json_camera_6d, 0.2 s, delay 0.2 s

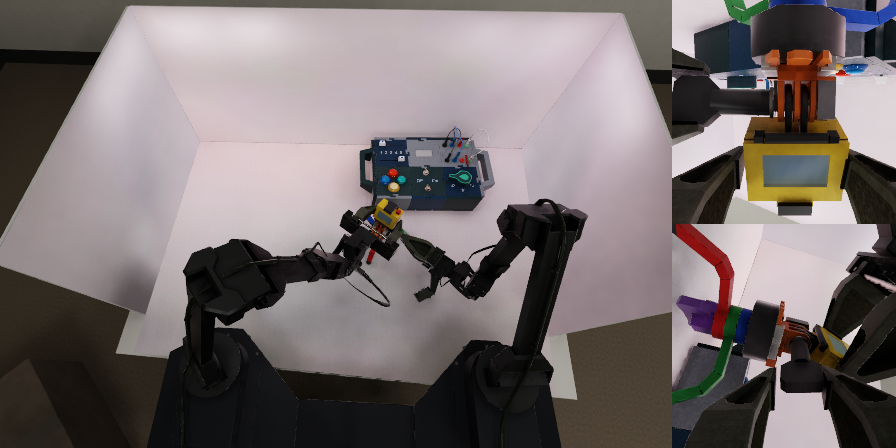R 178 37 861, -78 -57 25, -18 -18 -97, 29. L 128 -22 843, 59 -54 60, -78 -56 26, 60. Camera 922, -1 -42 -91
{"right": {"position": [0.178, 0.037, 0.861], "rotation": [-0.601, 0.799, -0.038, -0.179, -0.180, -0.967], "gripper": 0.029}, "left": {"position": [0.128, -0.022, 0.843], "rotation": [-0.199, 0.627, 0.753, -0.785, -0.562, 0.261], "gripper": 0.060}}

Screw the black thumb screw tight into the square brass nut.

{"right": {"position": [0.173, 0.034, 0.862], "rotation": [-0.616, 0.605, -0.505, 0.138, -0.548, -0.825], "gripper": 0.018}, "left": {"position": [0.128, -0.022, 0.843], "rotation": [-0.200, 0.628, 0.752, -0.785, -0.563, 0.261], "gripper": 0.049}}
